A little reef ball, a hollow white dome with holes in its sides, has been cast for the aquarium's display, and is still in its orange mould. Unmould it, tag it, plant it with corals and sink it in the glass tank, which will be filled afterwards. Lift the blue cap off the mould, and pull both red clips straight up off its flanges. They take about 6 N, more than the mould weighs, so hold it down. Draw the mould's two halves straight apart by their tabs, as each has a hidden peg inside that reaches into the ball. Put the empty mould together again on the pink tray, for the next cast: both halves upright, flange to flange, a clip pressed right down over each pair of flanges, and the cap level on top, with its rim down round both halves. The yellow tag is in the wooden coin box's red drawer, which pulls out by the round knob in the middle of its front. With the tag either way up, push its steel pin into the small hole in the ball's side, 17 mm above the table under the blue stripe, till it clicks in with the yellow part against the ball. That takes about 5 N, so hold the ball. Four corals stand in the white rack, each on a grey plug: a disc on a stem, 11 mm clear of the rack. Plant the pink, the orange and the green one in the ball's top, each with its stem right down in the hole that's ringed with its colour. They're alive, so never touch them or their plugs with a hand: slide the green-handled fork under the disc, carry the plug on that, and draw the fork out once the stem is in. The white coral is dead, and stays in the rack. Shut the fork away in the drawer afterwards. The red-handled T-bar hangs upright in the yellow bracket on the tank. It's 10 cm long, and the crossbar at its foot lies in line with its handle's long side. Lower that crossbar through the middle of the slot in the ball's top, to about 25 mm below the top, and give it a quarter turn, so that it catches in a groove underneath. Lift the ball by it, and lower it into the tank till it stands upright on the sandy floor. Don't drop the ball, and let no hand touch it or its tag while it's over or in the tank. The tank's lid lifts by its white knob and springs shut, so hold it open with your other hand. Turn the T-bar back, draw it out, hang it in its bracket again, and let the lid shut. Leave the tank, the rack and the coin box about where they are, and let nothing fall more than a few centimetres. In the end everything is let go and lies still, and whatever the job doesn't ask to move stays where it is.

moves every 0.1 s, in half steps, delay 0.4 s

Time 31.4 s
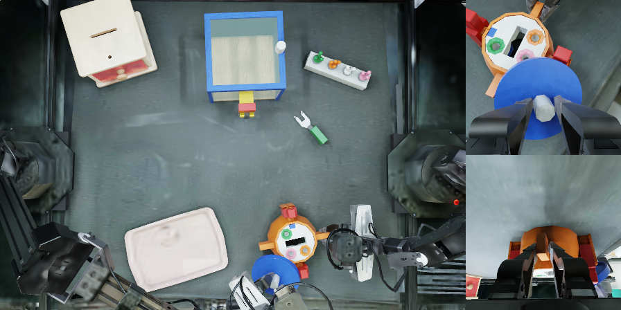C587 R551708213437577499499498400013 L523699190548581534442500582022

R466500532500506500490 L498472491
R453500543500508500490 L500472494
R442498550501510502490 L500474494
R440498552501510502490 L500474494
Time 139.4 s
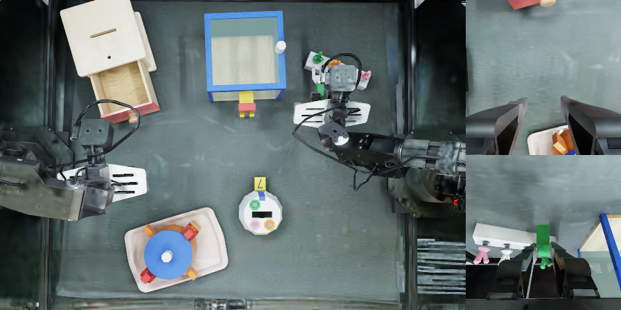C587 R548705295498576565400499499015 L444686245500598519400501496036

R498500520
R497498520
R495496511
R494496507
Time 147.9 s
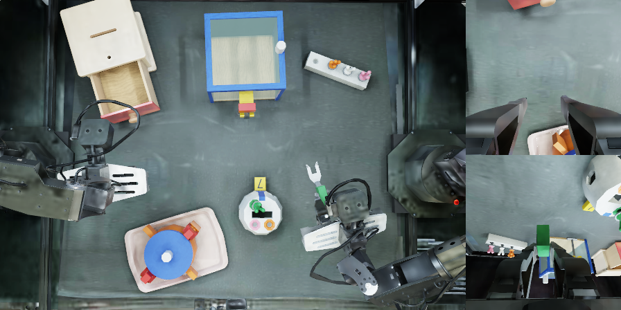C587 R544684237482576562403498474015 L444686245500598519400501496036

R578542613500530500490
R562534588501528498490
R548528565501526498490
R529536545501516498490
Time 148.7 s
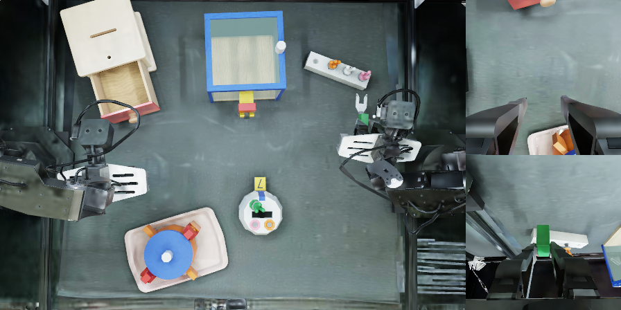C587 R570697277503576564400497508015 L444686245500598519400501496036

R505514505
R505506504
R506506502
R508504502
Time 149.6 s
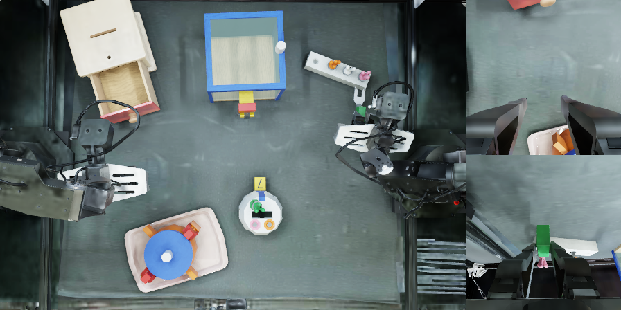C587 R571704282505576564401498511015 L444686245500598519400501496036

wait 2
R499500504
R498500508
R498500516
R497500520500500500490
R498500520
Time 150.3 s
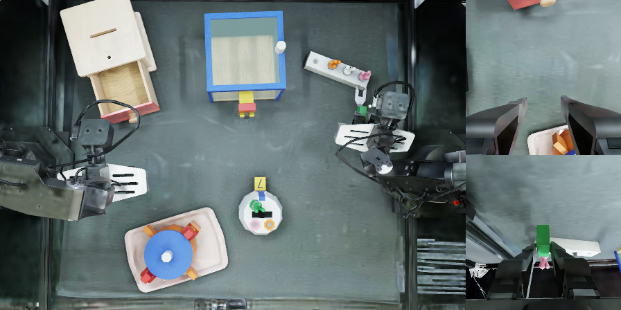C587 R571704282506576564401498512015 L444686245500598519400501496036

R496498522
R498498520
R498498522
R496498522500500500490
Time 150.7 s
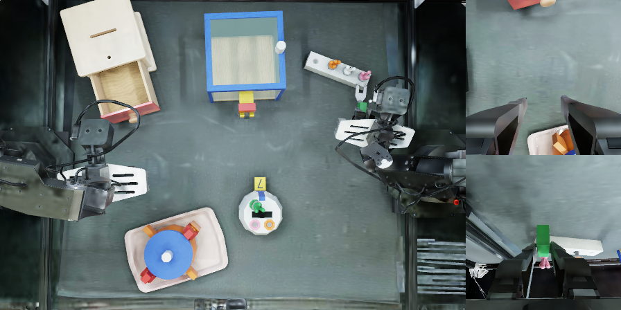C587 R572705285507577564401498513015 L444686245500598519400501496036

R498498522
R497498520
R493496517
R494496513
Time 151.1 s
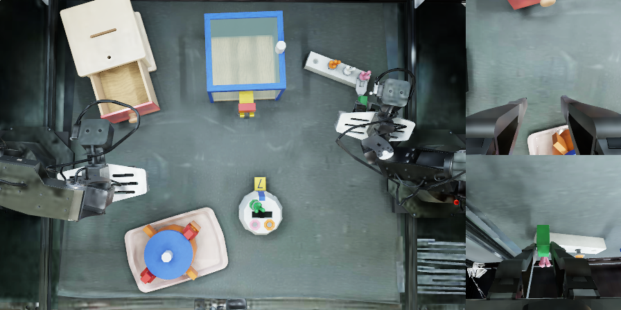C587 R572705288507577564401498513015 L444686245500598519400501496036

R492496506
R493492504
R493488502
R493482502501500504490
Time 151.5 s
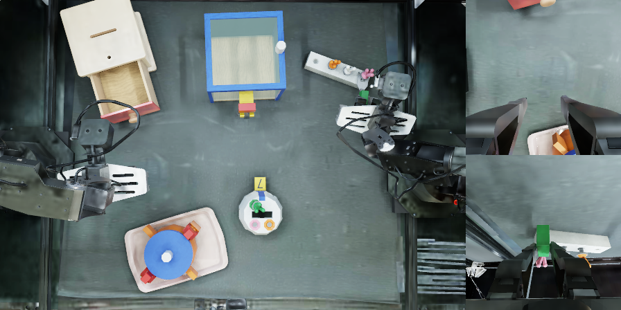C587 R573705291508577564401499513015 L444686245500598519400501496036

R493476504502500507490
R493472504502500509490
R493472504502500509490
R494460500502500507490
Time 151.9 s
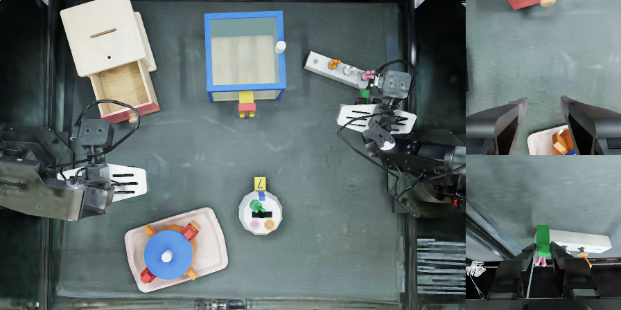C587 R573705292508577564401499513015 L444686245500598519400501496036

R492446498
R485442479501496504490
R476446460501492504490
R465458426501482502490
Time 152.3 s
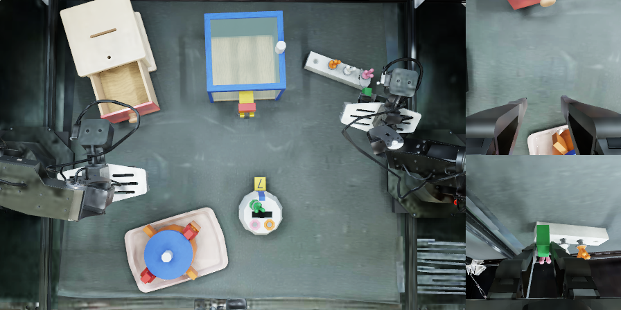C587 R573701292505577564401496513015 L444686245500598519400501496036

R456468405501476502490
R449470386501472502490
R443468378499472504490
R437464376499472502490
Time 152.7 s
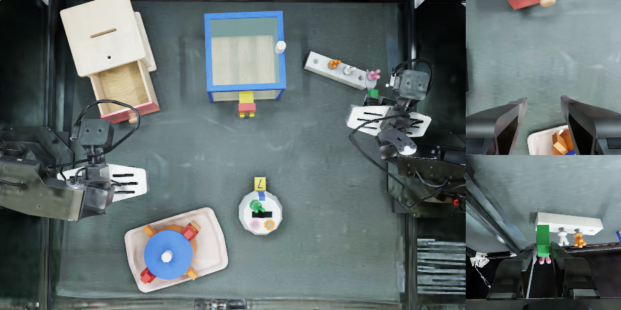C587 R573694289505576564401495513015 L444686245500598519400501496036

R435466376499472502490
R431466377499472502490
R426466377499472502490
R420468380499472502490
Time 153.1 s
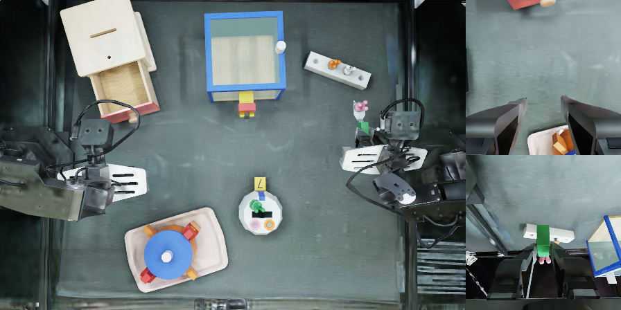C587 R565688268494576565400495496015 L444686245500598519400501496036

R417470381497472503490
R412476384497472503490
R407480387498472501490
R402488389498470501490
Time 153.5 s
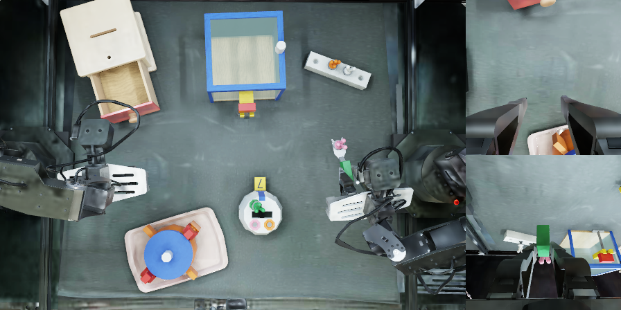C587 R556684250485576563402496482015 L444686245500598519400501496036

R397492392497470503490
R397500400497472503490
R399504407496474505490
R423508428496480505490
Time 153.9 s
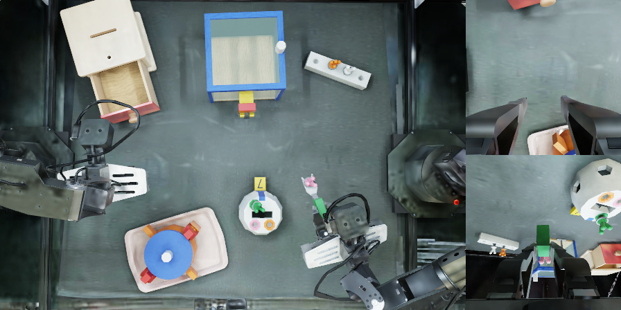C587 R540682229475576560406497465015 L444686245500598519400501496036

R442512446496486505490
R467514468496490505490
R481514478496494505490
R488500484496496505490
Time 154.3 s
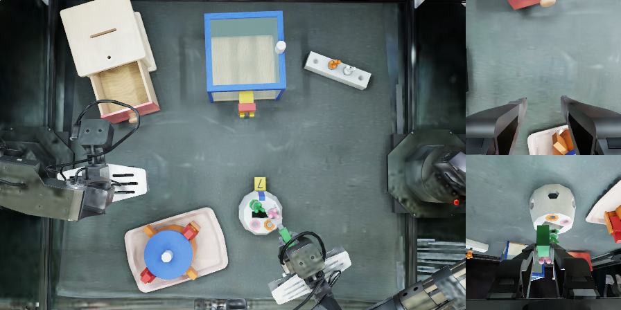C587 R526684216468577556412498453015 L444686245500598519400501496036

R493492488496496505490
R494486490496498505490
R494486490496498505490
R496484493498498506490
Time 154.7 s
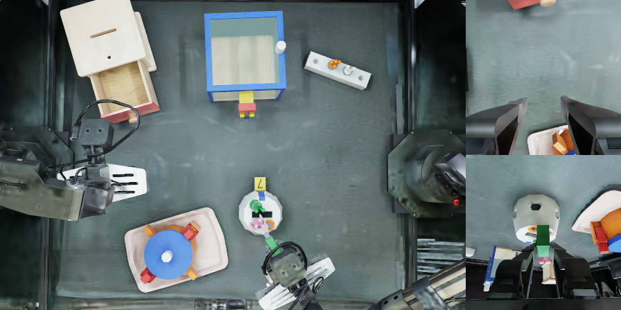C587 R519690210466577554415498448015 L444686245500598519400501496036

R496484491498498506490
R496486493
R498488491
R498490493
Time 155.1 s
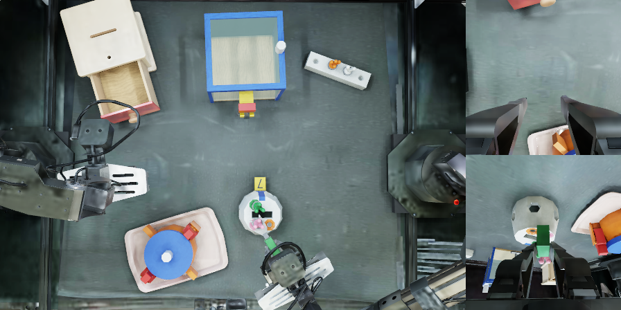C587 R519690210465577553415498448015 L444686245500598519400501496036

R497492497
R497494497
R499496498
hold
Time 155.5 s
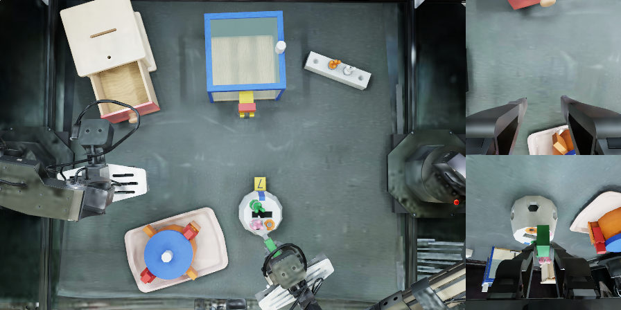C587 R519690209464577553415497447015 L444686245500598519400501496036

hold
hold
hold
R499502498495506503490
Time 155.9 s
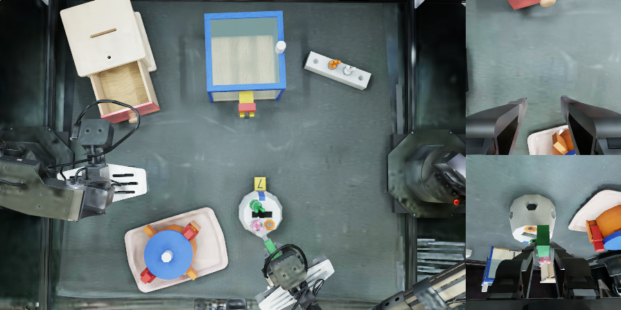C587 R519689209463576553415496447015 L444686245500598519400501496036

R499502498492512508490
R499504498492510506490
R500504500497504503490
R500506500
R500506500
R500512500501500496490
R500518500
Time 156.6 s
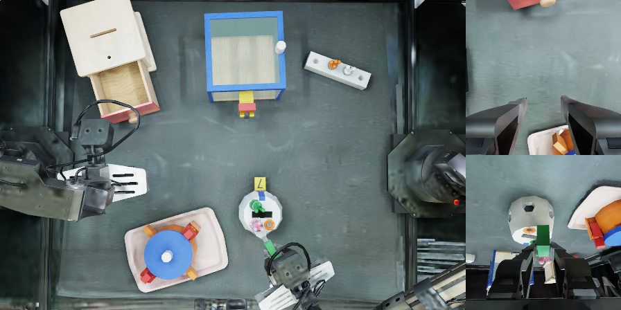C587 R518689208463577552413491452015 L444686245500598519400501496036

R499522502504498495490
R499526502504498495490
R499528502504498495490
R499528502505498495490
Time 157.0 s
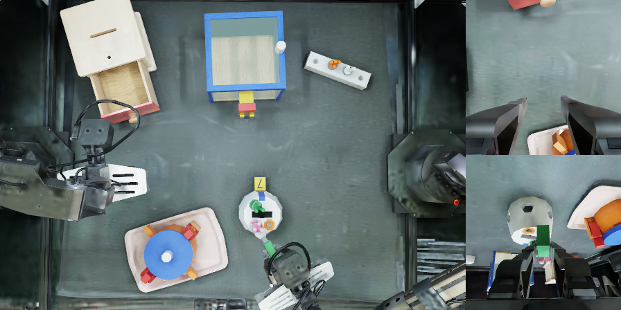C587 R518689208463577552413490452015 L444686245500598519400501496036

R501526502506498493490
R501522502504498495490
R501516502
R501514502
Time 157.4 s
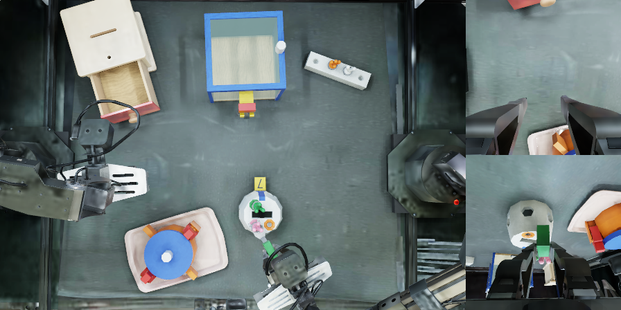C587 R518691208463577552413491452015 L444686245500598519400501496036

R501514502
R501514502
R503512505
R501510504
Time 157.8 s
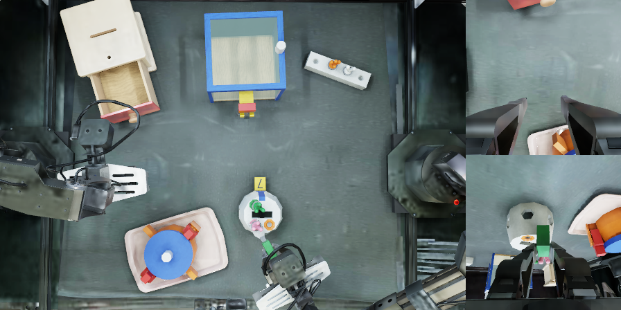C587 R518693208464577553413492451015 L444686245500598519400501496036

R503506503
R503504503
R501502502
R501504502
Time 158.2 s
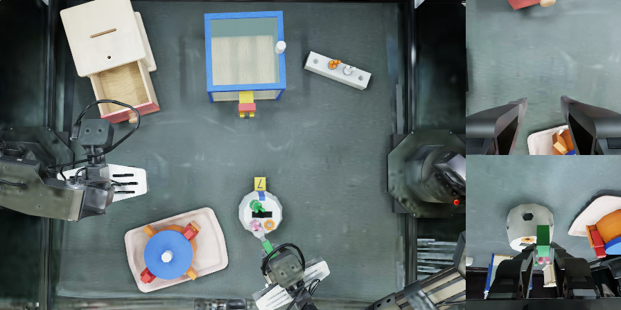C587 R518694208464577553413493451015 L444686245500598519400501496036

R501502502
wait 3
R502500499
R505500495
R508500488
R509500484
R510500478
R509498476
R511496470
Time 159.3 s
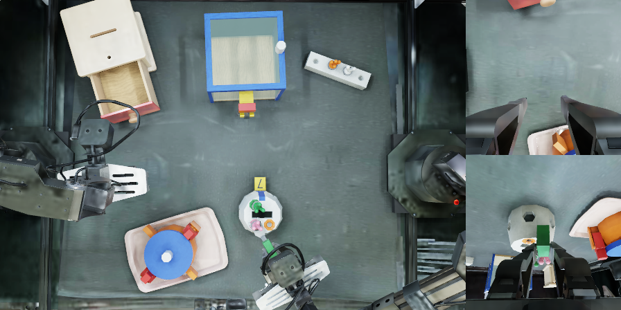C587 R518694208465577553413494451015 L444686245500598519400501496036

R512494466
R521482454
R530472444497502503490
R538456467499508504490
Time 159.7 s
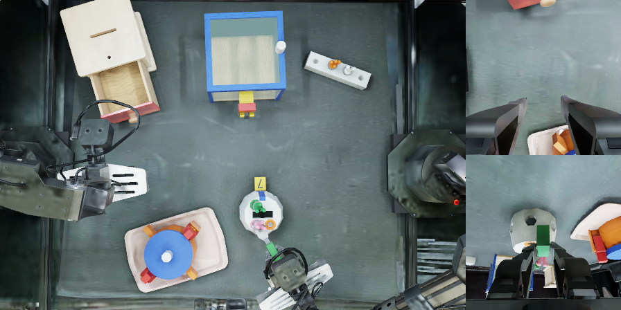C587 R520695206466577554413496450015 L444686245500598519400501496036

R543444495499514502490
R553434546497524503490
R565434587497532503490
R568454621498532501490
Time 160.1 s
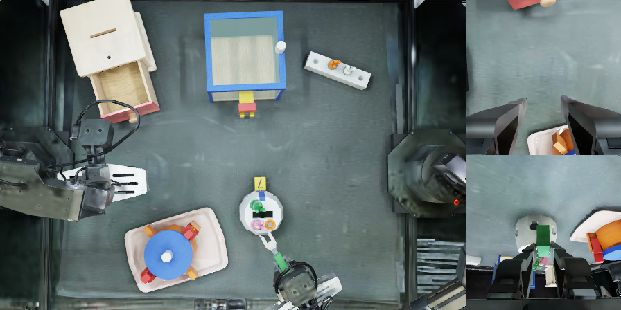C587 R525693200466577555413496451015 L444686245500598519400501496036

R566474641498532501490
R562494650499530502490
R558506649500528500490
R551518650500528500490
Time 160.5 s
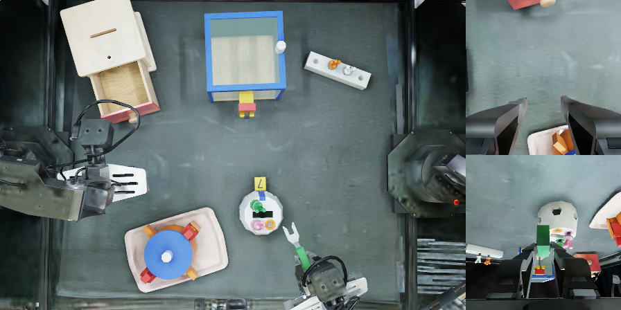C587 R535684209474577559407496463015 L444686245500598519400501496036

R547524650500528500490
R541532651501526498490
R534536651501526498490
R526542651501528498490
